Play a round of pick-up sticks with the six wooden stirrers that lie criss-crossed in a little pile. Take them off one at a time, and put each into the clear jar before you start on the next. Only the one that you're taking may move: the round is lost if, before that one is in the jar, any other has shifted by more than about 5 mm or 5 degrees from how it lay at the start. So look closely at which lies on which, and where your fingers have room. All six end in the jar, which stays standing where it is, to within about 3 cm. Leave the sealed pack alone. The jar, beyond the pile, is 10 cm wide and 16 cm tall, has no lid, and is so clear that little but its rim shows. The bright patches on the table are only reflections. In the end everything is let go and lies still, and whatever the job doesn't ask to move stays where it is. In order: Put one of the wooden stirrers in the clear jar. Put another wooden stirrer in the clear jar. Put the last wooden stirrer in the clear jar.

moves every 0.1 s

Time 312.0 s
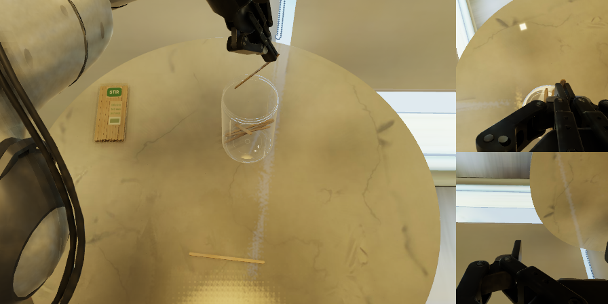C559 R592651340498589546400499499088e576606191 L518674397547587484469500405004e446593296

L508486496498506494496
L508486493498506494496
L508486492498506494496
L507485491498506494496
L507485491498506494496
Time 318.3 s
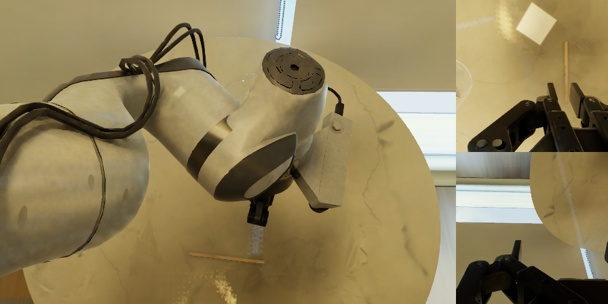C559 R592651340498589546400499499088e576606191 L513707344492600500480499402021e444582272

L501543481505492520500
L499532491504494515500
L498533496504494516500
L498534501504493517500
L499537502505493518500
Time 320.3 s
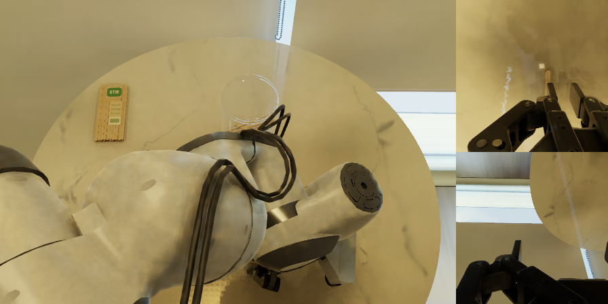C559 R592651340498589546400499499088e576606191 L512740333465594502486497401021e467595279

L505502513503496501500
L505502512503497501500
L504502512503497502500
L504502510503497502500
L503502507502498502500
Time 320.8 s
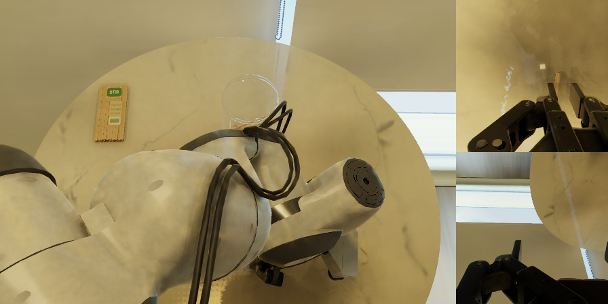C559 R592651340498589546400499499088e576606191 L513740336466594503489499401021e468596280

L501501503
hold
L497498499
L496497499
L496496499
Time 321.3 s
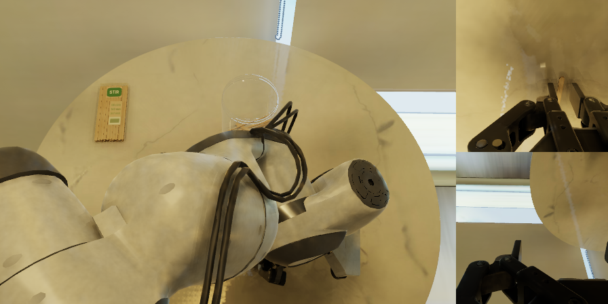C559 R592651340498589546400499499088e576606191 L514741336464593504490500401021e469597280

L497497499
L498497499
L499497500
L499497500
L499497500
L499497500
L499498500
L499498499
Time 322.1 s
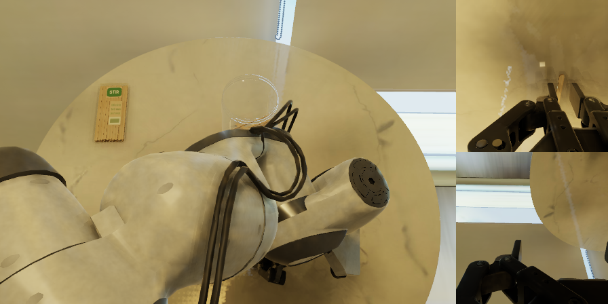C559 R592651340498589546400499499088e576606191 L513740336464593503490500401021e469597280

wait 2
L498501499
L498501499
L498501498
L499503499
L499504499
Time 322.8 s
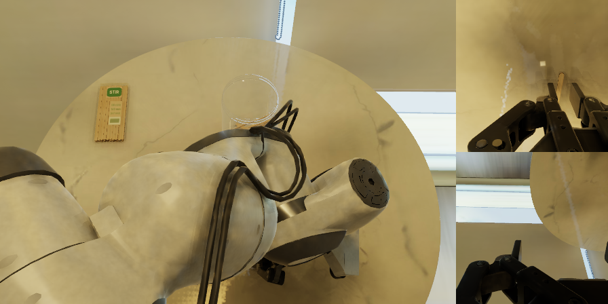C559 R592651340498589546400499499088e576606191 L513740336464593504489500401021e469597280

L500504500
L501503500
L502503501
L502503501
L502503501
L502503501
L502504501
L502505501
L503506501
L503507501
L502508501e508504496
L502508500e508504496
L502508500
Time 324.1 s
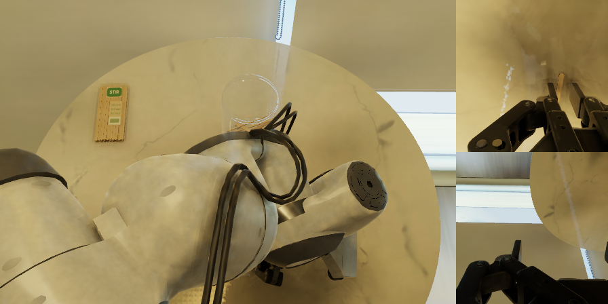C559 R592651340498589546400499499088e576606191 L512741336463593504489500401021e470597280

L503506500
L503505500
L503505501
L503505501
L503504500
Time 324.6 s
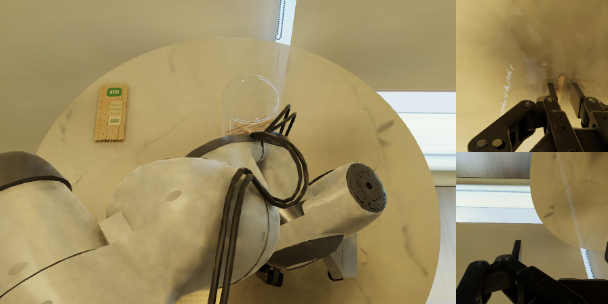C559 R592651340498589546400499499088e576606191 L512742336464593504489500401021e470597279

L502503500
L502502500
L502502500
L502502500
L502502500
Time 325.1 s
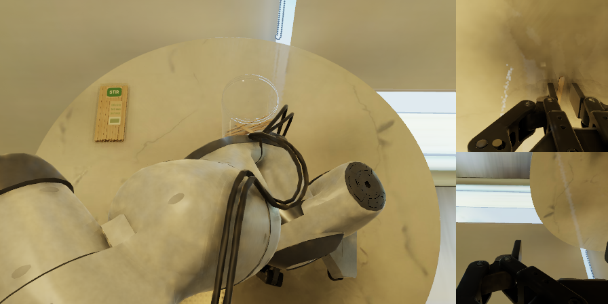C559 R592651340498589546400499499088e576606191 L513742336464593504489500401021e471598279

L502502500500500500478
L502502500500500500478
L501501500500500500481
L500500501501500500492
L499499501
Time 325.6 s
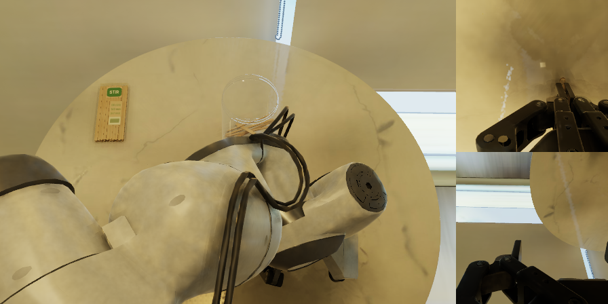C559 R592651340498589546400499499088e576606191 L513742336464593504489500401004e470597278

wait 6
L498492501
L498485501
L498472501500499500496
L499459500500499499496
L499441501499500493496
L497427502498500488496
L494417505496500482496
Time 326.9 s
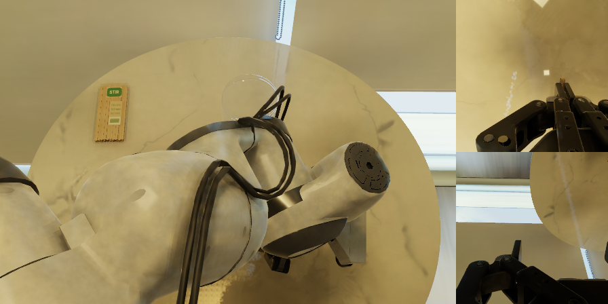C559 R592651340498589546400499499088e576606191 L516730339472596505489503401004e464592276

L491413508495500478496
L489414515495500475496
L490417520495501474496
L493424527496502473496
L496430532496502473496
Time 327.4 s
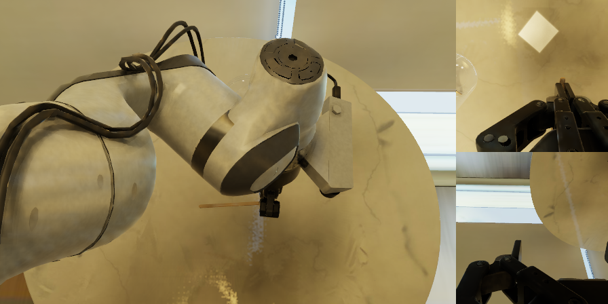C559 R592651340498589546400499499088e576606191 L516702349502600500491500400004e444582271

L498437538497502473496
L501440544497502473496
L504444551498503473496
L506446556498503473496
L507455553498503477496
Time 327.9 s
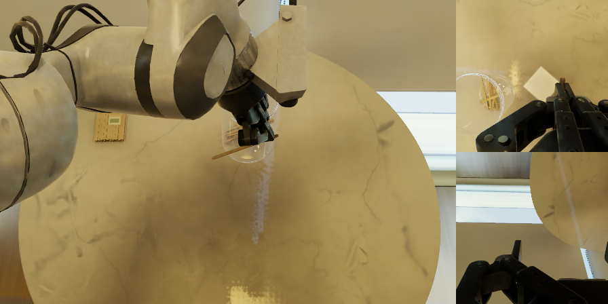C559 R592651340498589546400499499088e576606191 L516682367537593499493501400004e437581271

L508464549497504480496
L510471546497505482496
L511481532497505488496
L511485532497505489496
L511486531497505489496
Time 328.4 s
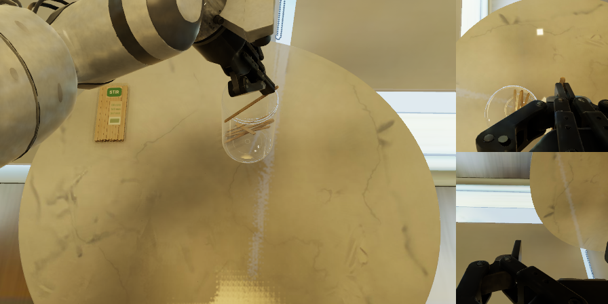C559 R592651340498589546400499499088e576606191 L517675382554584497494501400004e440583278

L511485532498505488496
L508486531498505489496
L507488521498505492496
L507489517498505494496
L508490513499505495496
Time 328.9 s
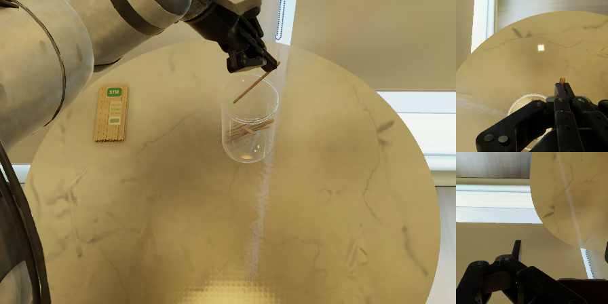C559 R592651340498589546400499499088e576606191 L518673392561579497494500400004e444587284

L508490512499505495496
L507490511499505496496
L506491510499505496496
L505491509499505496496
L505491509498505496496
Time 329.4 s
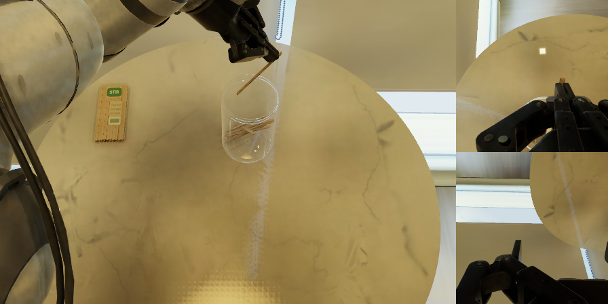C559 R592651340498589546400499499088e576606191 L518673396563578497494501400004e446589287

L505491508498505496496
L505490505498505496496
L505491502499505497496
L506490499499505497496
L506490498499505497496
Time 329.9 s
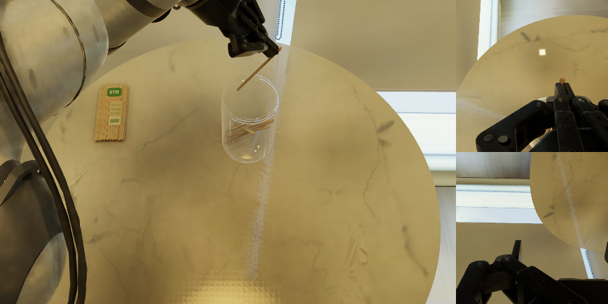C559 R592651340498589546400499499088e576606191 L518673399563577496493501400004e447590290

L505490497499505497496
L505490497499504497496
L504492498499504497496
L503495498499503498496
L502498499
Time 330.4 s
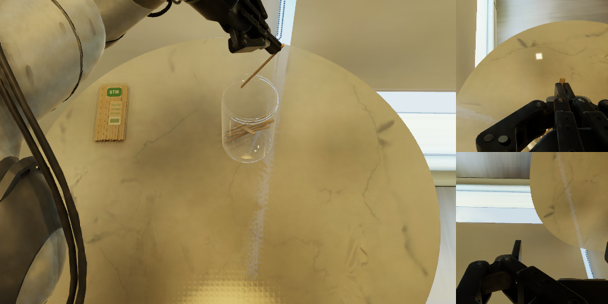C559 R592651340498589546400499499088e576606191 L519670398565576493489500401004e447590290

hold
hold
hold
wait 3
L498513500
L497526500
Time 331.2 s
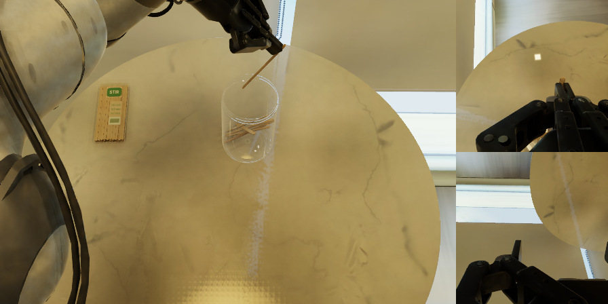C559 R592651340498589546400499499088e576606191 L520671398565575492489500401004e447591291

L494540500
L491550500
L490550500
L489550501
L489549501502498501496
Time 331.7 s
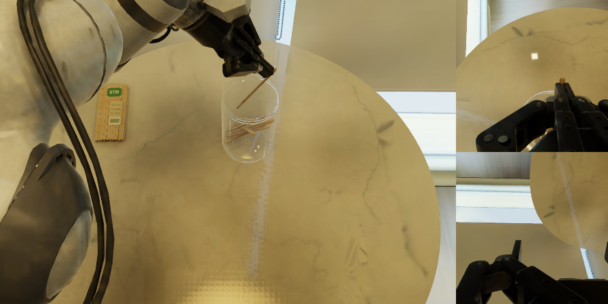C559 R592651340498589546400499499088e576606191 L517688398566575490487498401004e449595296

L490546500502498501496
L491546500502498501496
L493546500502498501496
L494539500502498501496
L496533500502498501496
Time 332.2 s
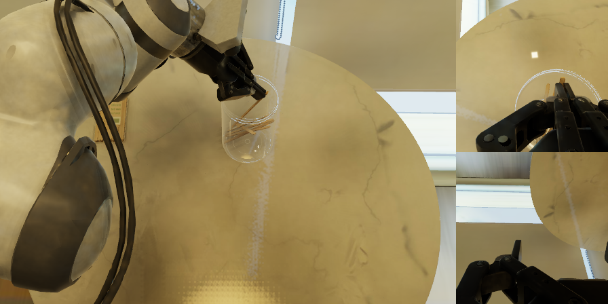C559 R592651340498589546400499499088e576606191 L515703398566575490488498401004e452599300

L497521500503498501514
L497511500503498502511
L497504499503498502510
L497501499502498502500
L497501498
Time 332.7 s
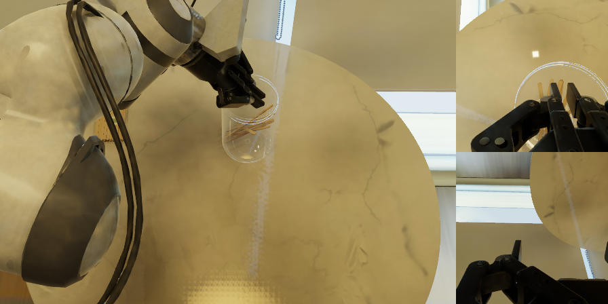C559 R592651340498589546400499499088e576606191 L515707399566575491488498401014e453601302

L497501498
L497501497
L498500495
L498498495
L499497495
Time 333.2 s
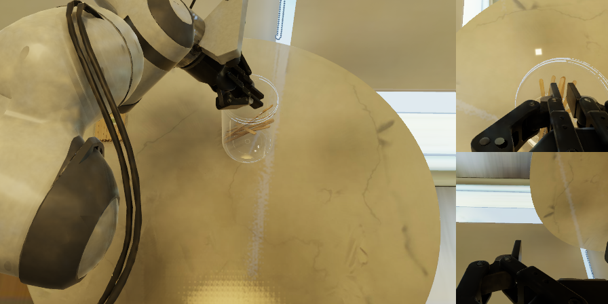C559 R592651340498589546400499499088e576606191 L514708399565576493490499401014e452600301

L497488497
L495481498
L491470500
L487462500
L483452500498500501525
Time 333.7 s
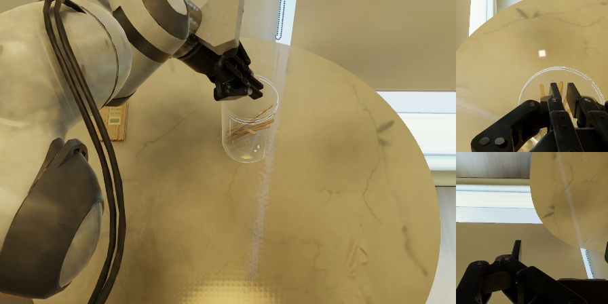C559 R592651340498589546400499499088e576606191 L513699400566575495490503401016e450596298

L481445498497501501525
L481445496496501501523
L481447496496501501513
L484457497496500501500
L486465498496500502500
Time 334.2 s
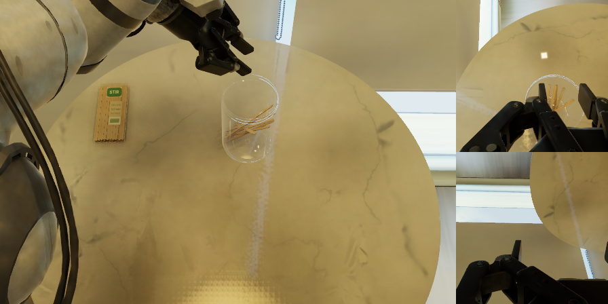C559 R592651340498589546400499499088e576606191 L508679400566575496490504401040e444590291

L490480498495500502500
L493491498495501502500
L495499499495501502500
L495502500495501502500
L495503501495501502500
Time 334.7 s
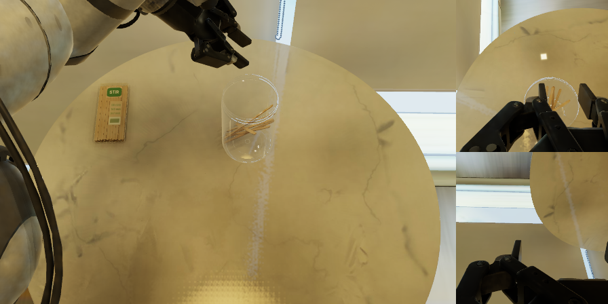C559 R592651340498589546400499499088e576606191 L507675399567574496490503401040e442589290

L495503501496501503500
L495502503497500502500
L498501506
L500501506
L501502505
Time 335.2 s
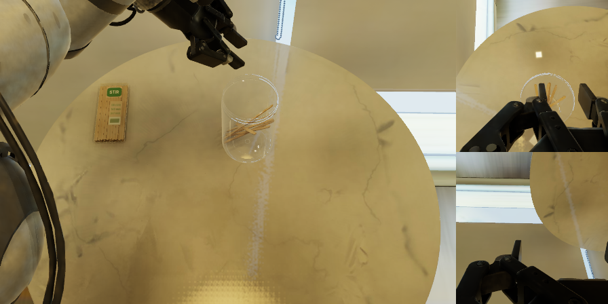C559 R592651340498589546400499499088e576606191 L506675399566575493490500401040e442589290

L502502503
L501501502
hold
hold
L500498499
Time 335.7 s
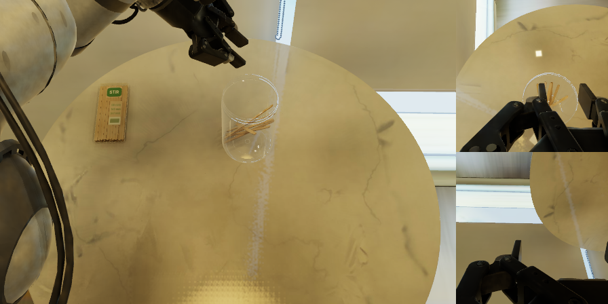C559 R592651340498589546400499499088e576606191 L506676400565576493490500401040e443590291

L500499498
L500499498
L500499498
L500499498
L500499498
L500499498
L500499498
L500499498
L500499498
L500499498
L500499498
L500499498
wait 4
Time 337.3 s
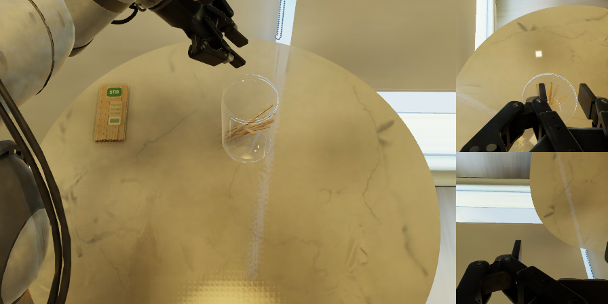C559 R592651340498589546400499499088e576606191 L506676399565575493490500401040e443590291

hold
hold
hold
hold
hold
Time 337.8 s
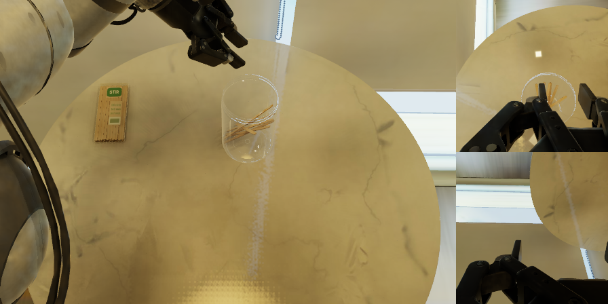C559 R592651340498589546400499499088e576606191 L506676399565575493490500401040e443590291

done
